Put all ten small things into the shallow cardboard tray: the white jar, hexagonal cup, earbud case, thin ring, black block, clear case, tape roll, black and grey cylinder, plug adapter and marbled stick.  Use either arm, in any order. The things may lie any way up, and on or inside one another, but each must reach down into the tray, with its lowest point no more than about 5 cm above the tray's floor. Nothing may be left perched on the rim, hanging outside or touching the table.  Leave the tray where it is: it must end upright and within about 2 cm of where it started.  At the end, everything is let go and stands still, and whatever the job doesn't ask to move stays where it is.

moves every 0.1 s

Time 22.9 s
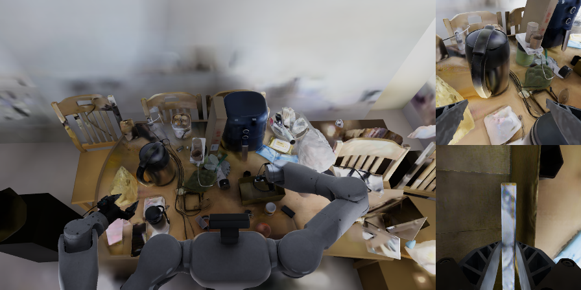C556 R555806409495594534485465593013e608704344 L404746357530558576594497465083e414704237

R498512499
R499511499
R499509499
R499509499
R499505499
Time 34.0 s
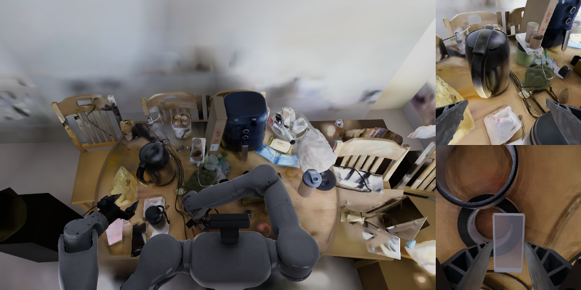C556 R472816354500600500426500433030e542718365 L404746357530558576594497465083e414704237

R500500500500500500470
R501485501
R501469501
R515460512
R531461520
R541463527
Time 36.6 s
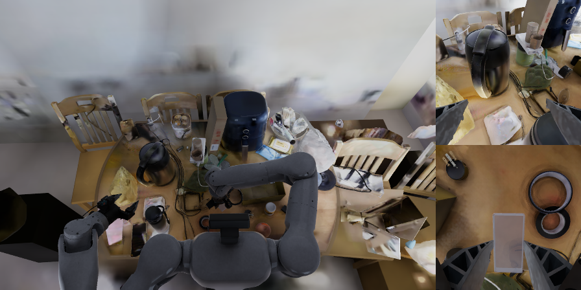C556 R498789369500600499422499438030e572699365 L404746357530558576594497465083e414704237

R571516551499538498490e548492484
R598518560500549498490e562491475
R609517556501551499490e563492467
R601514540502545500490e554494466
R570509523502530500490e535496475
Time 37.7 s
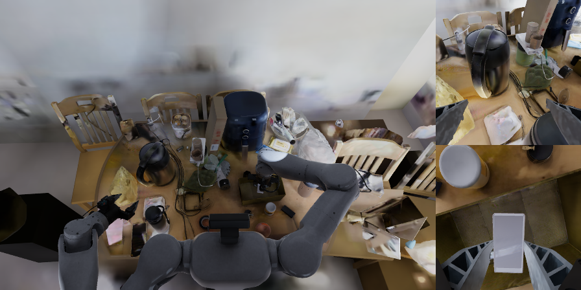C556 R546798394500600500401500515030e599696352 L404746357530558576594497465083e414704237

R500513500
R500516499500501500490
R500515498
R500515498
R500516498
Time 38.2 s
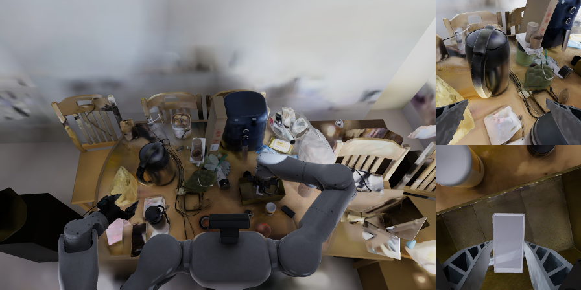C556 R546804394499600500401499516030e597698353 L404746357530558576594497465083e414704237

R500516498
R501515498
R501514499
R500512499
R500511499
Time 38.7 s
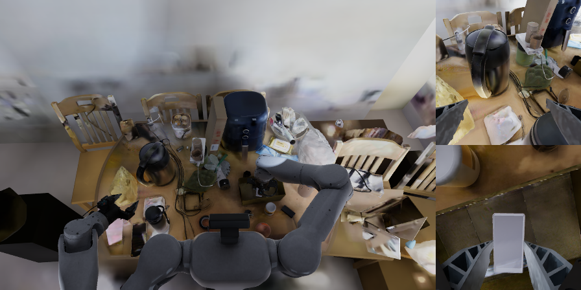C556 R546810394499600500401499516030e596701355 L404746357530558576594497465083e414704237

R500510499
R501507498
R500507498
R500508499
R500508499
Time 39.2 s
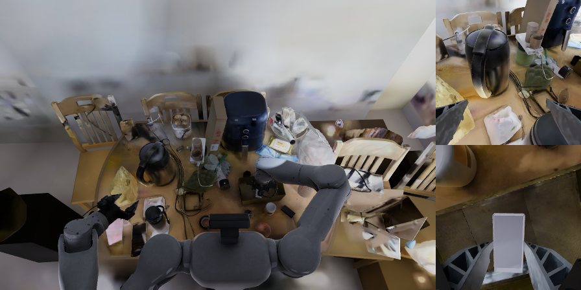C556 R546813394499600500401499516030e595703355 L404746357530558576594497465083e414704237

R501507499
R500507499
R500507499
R500506499
R501505499
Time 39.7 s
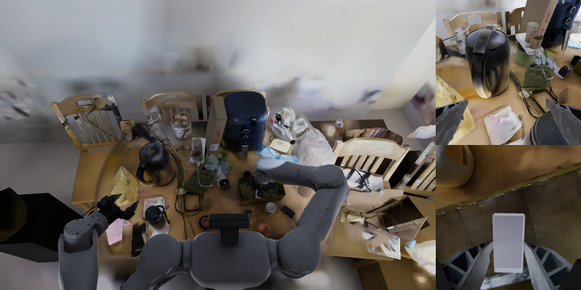C556 R546815394499600500401499516030e594704356 L404746357530558576594497465083e414704237

R501505499
R500506498
R500506498
R500505499
R500505499
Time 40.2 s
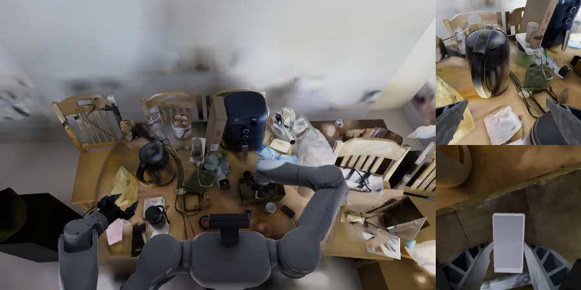C556 R546817394500600500401500517030e594705356 L404746357530558576594497465083e414704237

R500505499
R501506499
R501506499
R500505498
R500503499
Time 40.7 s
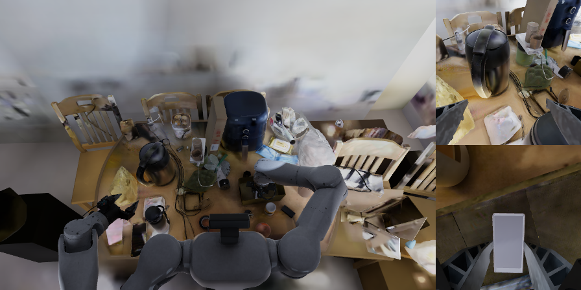C556 R546819394500600500401500517030e593706356 L404746357530558576594497465083e414704237

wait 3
R500501499
hold
hold
R500501499500500500514
R500501499500500500510
R500501499500500500508
hold
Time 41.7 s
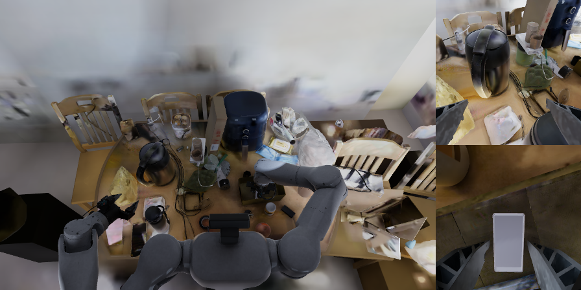C556 R546819394500600500401500516039e594705356 L404746357530558576594497465083e414704237

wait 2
R500486500
R500473500
R500457503
R499447504
R488449497
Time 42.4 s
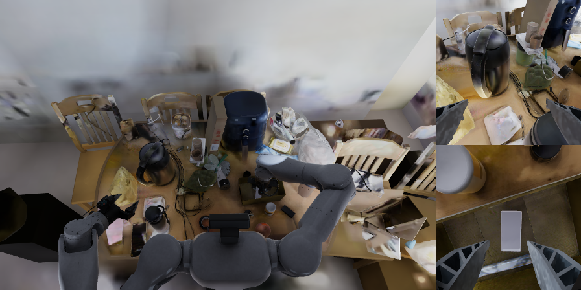C556 R546803392500600499401501517039e597698353 L404746357530558576594497465083e414704237

R478455488
R473465482
R474471482
R484484489
R493493498
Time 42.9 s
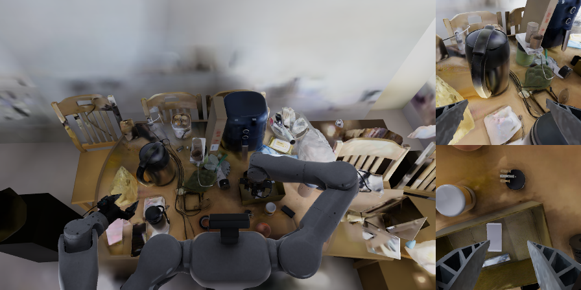C556 R536790385500600500401500517039e598692352 L404746357530558576594497465083e414704237

R499498502
R499498502
R499498502
R499498502
R500498502
R500498501
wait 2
R494502498501498500500e496500503
R477509491503494499500e484501512
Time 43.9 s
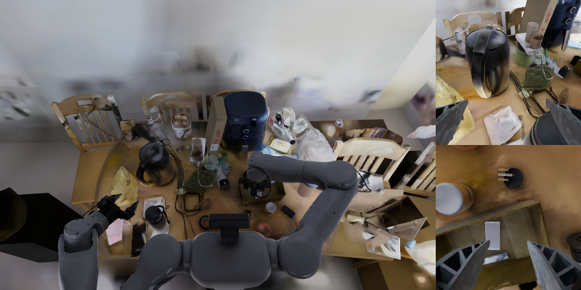C556 R534790385500600502401500515039e595692354 L404746357530558576594497465083e414704237

R454518478505489498500e466504523
R436526462505483499500e450508530
R424529446506479502500e439512530
R421528433506477505500e432515526
R425523422504476508500e431517519
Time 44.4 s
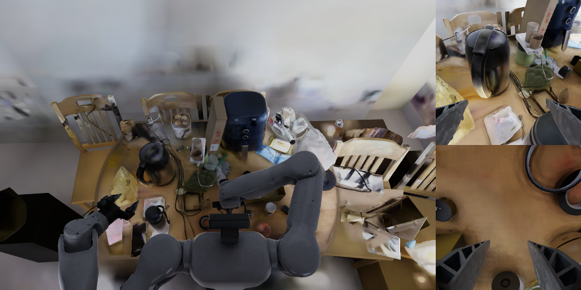C556 R500801364492599515401494486039e571696366 L404746357530558576594497465083e414704237

R436516422503478509500e436517511
R453510432502482508500e448514505
R472505453500489505500e467510501
R490503478499495502500e486505500
R498501494
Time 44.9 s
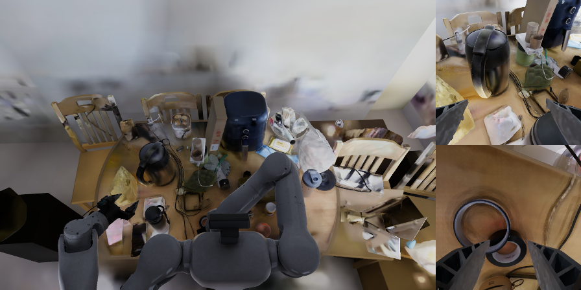C556 R483804341479597514407485466039e552701368 L404746357530558576594497465083e414704237

hold
hold
hold
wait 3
R499505500500500499490
R498509501500500499490
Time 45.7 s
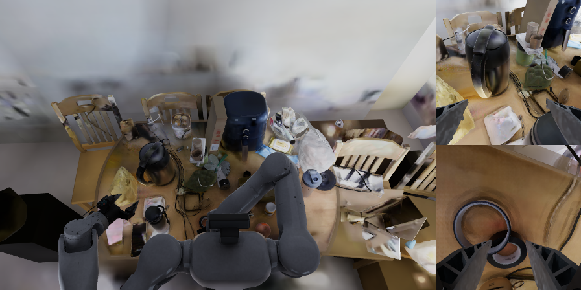C556 R483805341480597514407486466033e551701368 L404746357530558576594497465083e414704237

R497511500500500499494
R498510499
R498509499
R498507500
R498506500
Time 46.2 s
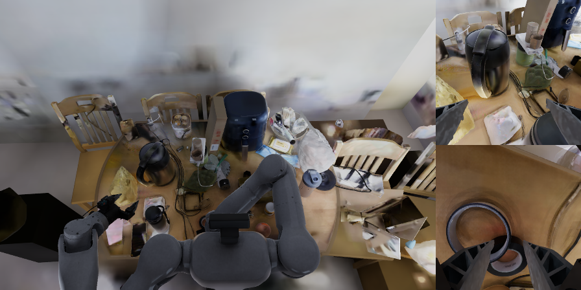C556 R483809341480597514407486466030e549704368 L404746357530558576594497465083e414704237

R498506500
R499506500
R499506500
R499506500
R498505499
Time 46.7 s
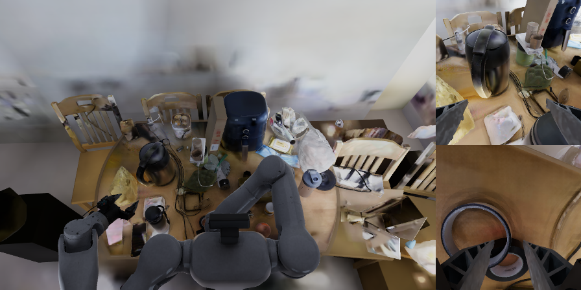C556 R482812342480597515407486466030e548706368 L404746357530558576594497465083e414704237

R498504499
R499504499
R499504500
R499505500
R499505500
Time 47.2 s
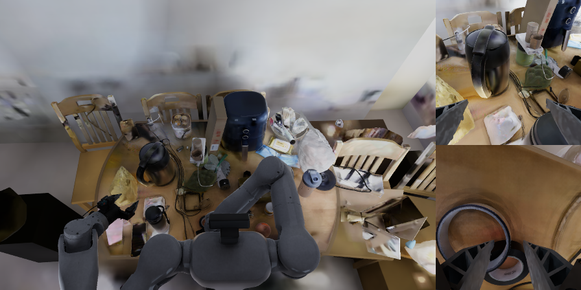C556 R482814342480597515407486466030e548707368 L404746357530558576594497465083e414704237

R499504499
R498504499
R498504499
R499504500
R499504500
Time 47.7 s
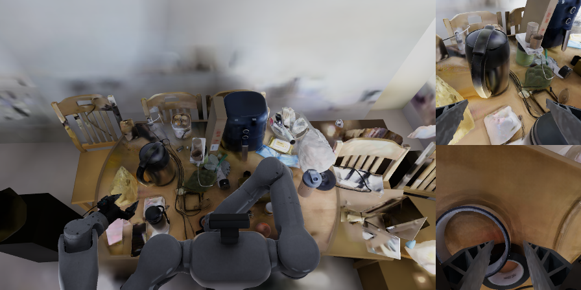C556 R481815342480597515407486466030e547708367 L404746357530558576594497465083e414704237

R499503499
hold
hold
hold
hold
R500500500501499500470
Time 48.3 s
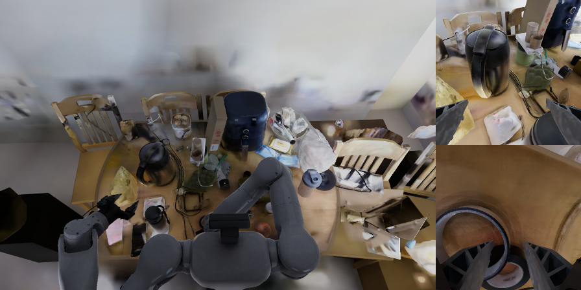C556 R481816342480597515407486466023e547708367 L404746357530558576594497465083e414704237

R500500500501500500470
R500500500500500500484
hold
hold
hold
R503486498
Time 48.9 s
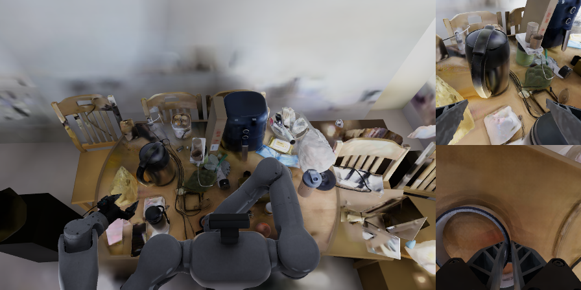C556 R481815342481597515407487466004e548707367 L404746357530558576594497465083e414704237

R506472496
R517464507
R528463518
R535463527
R536465529
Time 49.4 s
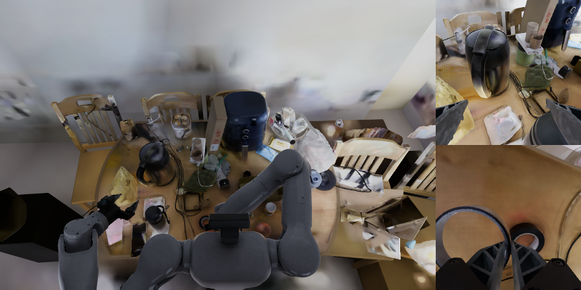C556 R493799347480597513408486464004e563694366 L404746357530558576594497465083e414704237

R537466531
R538467531
R534469528
R531472525
R518483515
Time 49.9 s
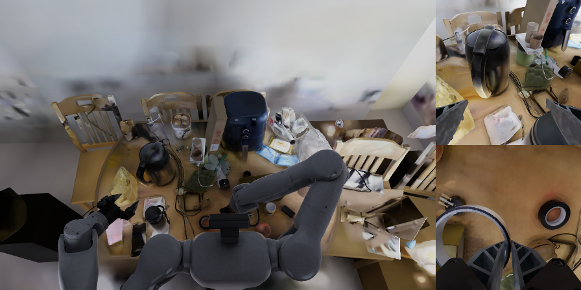C556 R509785359480597514407486465004e585680357 L404746357530558576594497465083e414704237

R506493507
hold
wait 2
R503501504500502499496e501500500
R510505517498508498496e503503499
R520510534497516497496e506506499
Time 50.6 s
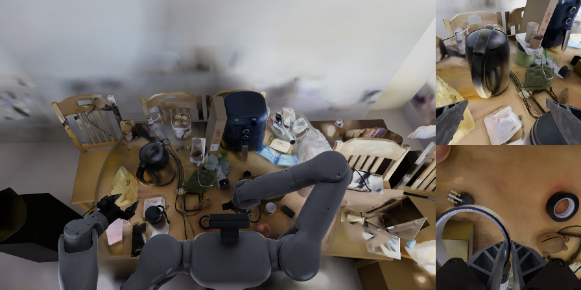C556 R512786364483598514405487473004e588680356 L404746357530558576594497465083e414704237

R531514546495523495496e508508498
R541516551494528495496e509510498
R548517554493531495496e510512497
R555517551492532496496e511513497
R558515547493532497496e511512496
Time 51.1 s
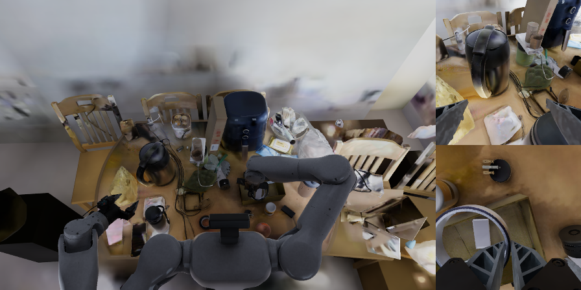C556 R534793389496600506403495525004e592685355 L404746357530558576594497465083e414704237

R557513539494529497496e510511496
R550510531495525498496e508510497
R540508521497519499496e507507497
R526505512498512499496e505504498
R511503504499505500496e502502499
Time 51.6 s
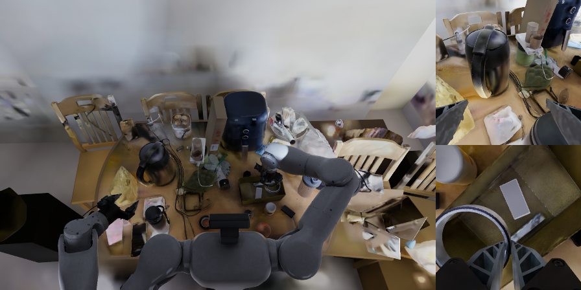C556 R553797401500600500417500556004e596688353 L404746357530558576594497465083e414704237

R503501501
hold
hold
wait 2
R499506500
R499512501
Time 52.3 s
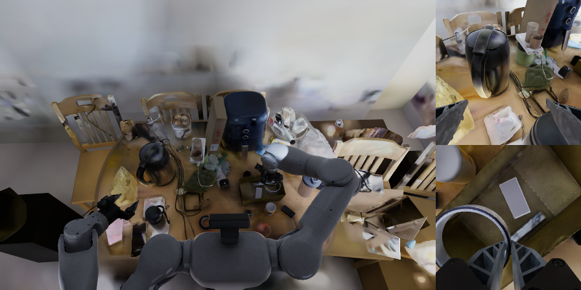C556 R554798402499600500417499556004e596689353 L404746357530558576594497465083e414704237

R499516500
R499514500
R499514499
R500515500
R500516499
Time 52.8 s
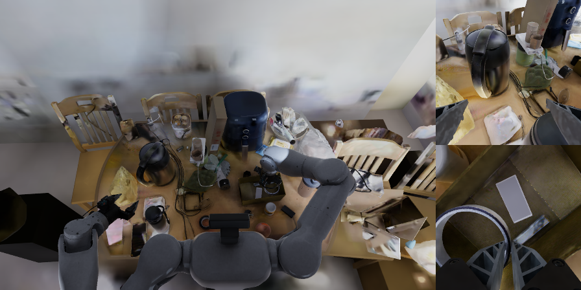C556 R553805402499600500417499556004e594693355 L404746357530558576594497465083e414704237

R500515499
R500513499
R500512500
R500511500
R500510500
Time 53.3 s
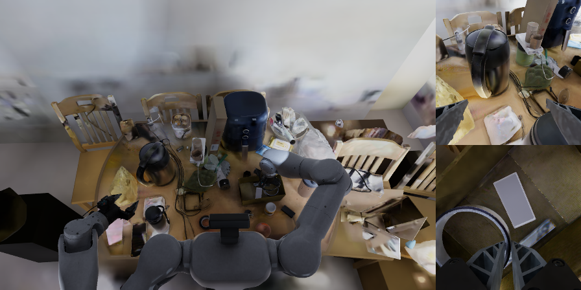C556 R553810402499600500417499556004e592696357 L404746357530558576594497465083e414704237

R500506499
R500506499
R500506500
R500507500
R500507500
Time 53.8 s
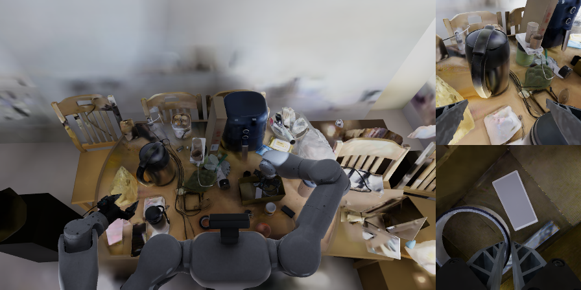C556 R553813402499600500417499556004e591697357 L404746357530558576594497465083e414704237

R499507500
R500506500
R500505500
R500505499
R499505499
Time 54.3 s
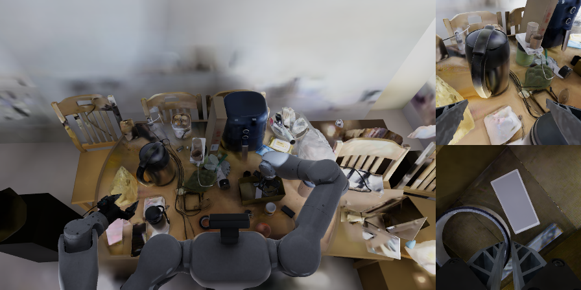C556 R553815402499600500417499556004e591698358 L404746357530558576594497465083e414704237

R500505500
R500505500
R500505500
R500505500
R500505500
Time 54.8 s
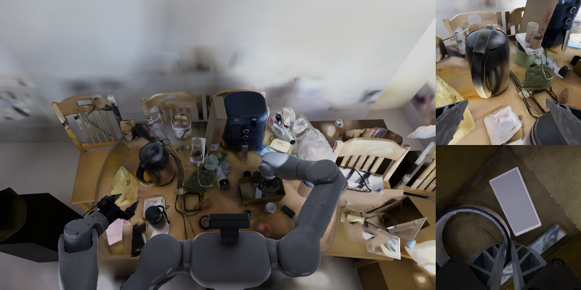C556 R553817402499600500418499557004e590700358 L404746357530558576594497465083e414704237

R500505499
R499505499
R500504500
R500502500
hold
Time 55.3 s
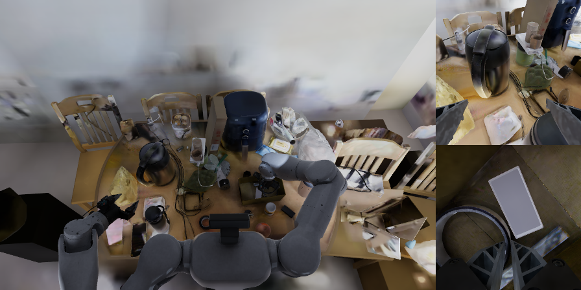C556 R553818402499600500418499557004e590700358 L404746357530558576594497465083e414704237

hold
hold
R499501500500499499515
R499501500500499499515
R500501500500500500512
hold
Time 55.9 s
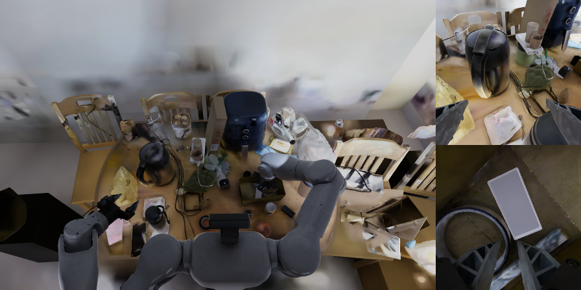C556 R553818402500600500417500556018e590700359 L404746357530558576594497465083e414704237

hold
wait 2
R501487500
R500474500
R499458502
R498449503
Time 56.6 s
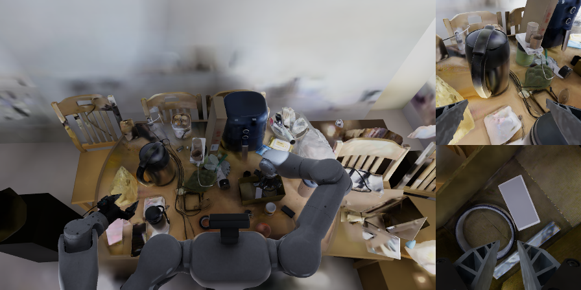C556 R554807400501600499417501556018e592694356 L404746357530558576594497465083e414704237

R486451497
R474456490
R468466485
R469472486
R481484491
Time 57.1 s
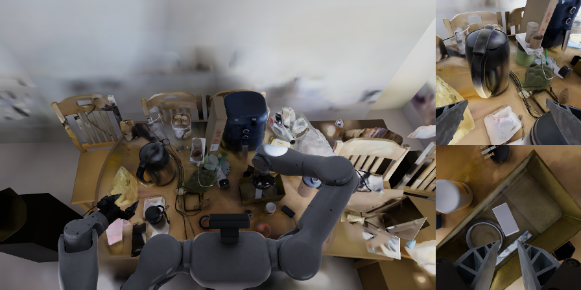C556 R543791395500600500418500557018e594685354 L404746357530558576594497465083e414704237

R492493498
R499498500
R499498500
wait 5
R494501499e495500503
R479506495500499500500e486501510
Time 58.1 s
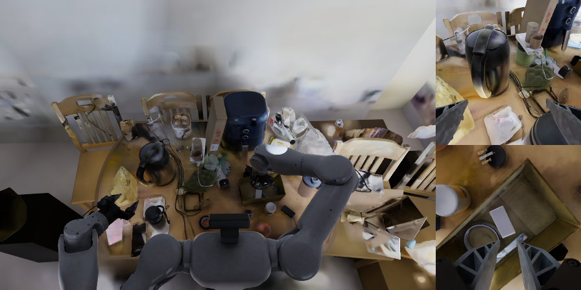C556 R541789394500600500417500556018e593684354 L404746357530558576594497465083e414704237

R460513489500497500500e474504517
R444519478499496500500e461508523
R432524467499495499500e451511525
R426526456499493499500e443515524
R425527445499492500500e439518520
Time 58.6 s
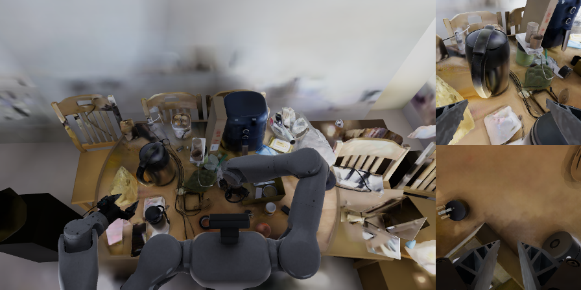C556 R510799381500600501415499552018e571689364 L404746357530558576594497465083e414704237

R430525439499492500500e439519514
R439522436499493500500e442520508
R450517439499493500500e449518503
R464512450498494500500e461514500
R478507468499496501500e476509499
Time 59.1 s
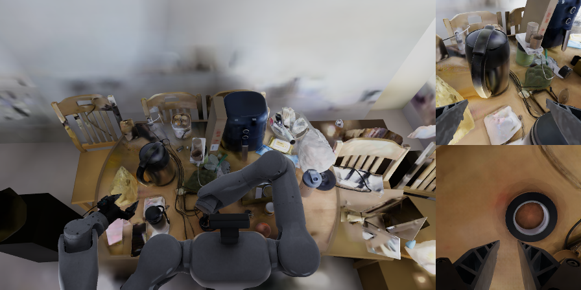C556 R485807354500600500410500544018e547696367 L404746357530558576594497465083e414704237

R491504486e490505499
R498502496
hold
hold
hold
R499505499499500500522
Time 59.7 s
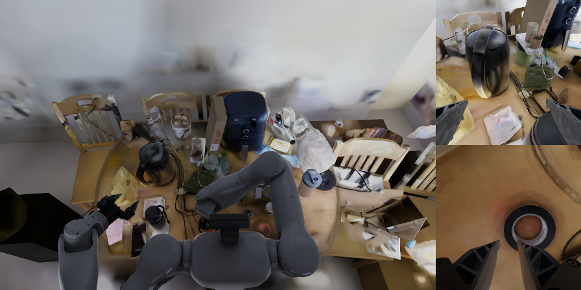C556 R484808352499600500410499543023e545697367 L404746357530558576594497465083e414704237

R499508499499500500522
R501510500500500499512
R501510500
R501509500
R501507500
